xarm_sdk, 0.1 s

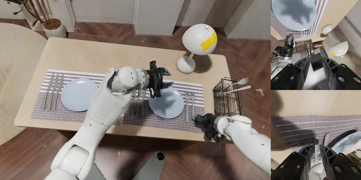R 456 -385 10, 48 29 -83, 2 94 35, 22. L 543 -194 244, 36 -82 -44, 91 21 37, 28. Camera 148 9 849, 48 -7 -88, 1 -100 9
right.set_servo_cartesian([455.6, -384.8, 10.2, 157.1, 26.2, 167.9])
right.set_gripper_position(220)
left.set_servo_cartesian([543.0, -193.7, 243.7, 139.9, 55.2, 68.1])
left.set_gripper_position(278)

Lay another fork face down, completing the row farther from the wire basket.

right.set_servo_cartesian([451.3, -386.8, 24.8, 157.1, 26.2, 167.9])
right.set_gripper_position(281)
left.set_servo_cartesian([543.0, -193.8, 243.8, 139.8, 55.3, 68.2])
left.set_gripper_position(279)
